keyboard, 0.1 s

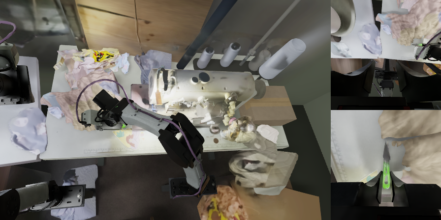R -96 834 269, -40 92 0, -15 -7 99, 17. L -334 559 249, -10 88 46, 99 2 16, 52. Camera 852, 16 90 40, 98 -17 0

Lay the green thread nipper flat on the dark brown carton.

R> d2 r15 s3 x17 L> x1
